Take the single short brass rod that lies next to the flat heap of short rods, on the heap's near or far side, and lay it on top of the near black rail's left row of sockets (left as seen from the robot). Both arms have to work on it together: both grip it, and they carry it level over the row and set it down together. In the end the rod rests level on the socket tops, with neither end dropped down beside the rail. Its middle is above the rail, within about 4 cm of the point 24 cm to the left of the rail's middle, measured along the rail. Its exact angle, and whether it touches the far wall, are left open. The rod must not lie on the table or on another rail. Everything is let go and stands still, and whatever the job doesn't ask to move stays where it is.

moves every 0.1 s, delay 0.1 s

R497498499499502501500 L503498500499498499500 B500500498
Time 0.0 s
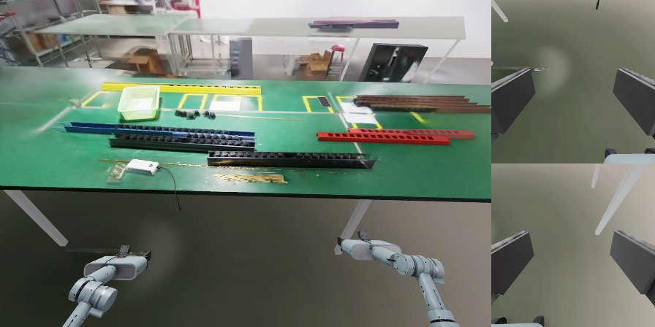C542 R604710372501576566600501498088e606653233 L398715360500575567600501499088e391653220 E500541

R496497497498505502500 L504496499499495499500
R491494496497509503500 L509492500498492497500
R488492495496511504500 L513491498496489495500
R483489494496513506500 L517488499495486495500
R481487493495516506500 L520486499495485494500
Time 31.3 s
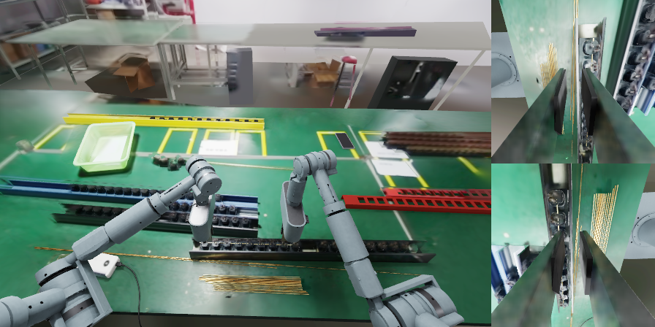C542 R533674354500600501498501400016e570631284 L470674355499600500504500600016e408621300 E500541

hold
hold
hold
hold
hold
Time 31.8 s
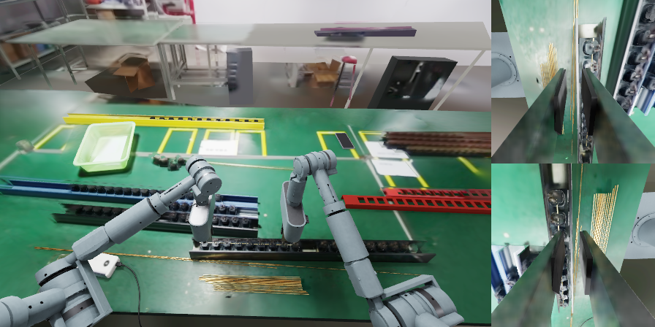C542 R533674354500600501498501400016e570631284 L470674355499600500504500600016e408621300 E500541

done
